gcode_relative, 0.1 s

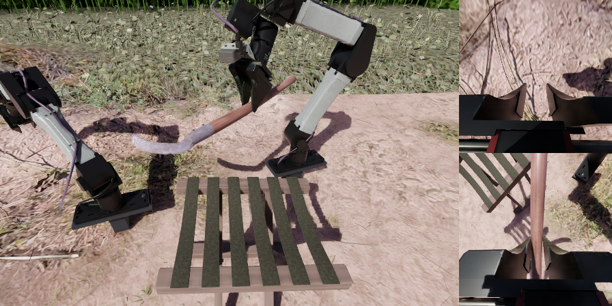R -29 -98 362, -42 49 -76, 83 55 -11, 26. L 537 662 137, 62 40 -68, 55 -84 1, 45. Camera -545 139 623, 76 -27 -59, -33 -94 0

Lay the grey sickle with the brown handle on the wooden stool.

T1 G91 G1 X-19.6 Y10.8 Z7.2 A0.0 B-0.1 C2.6 S0.0
T2 G91 G1 X0.0 Y0.0 Z0.0 A0.0 B0.0 C0.0 S45.3
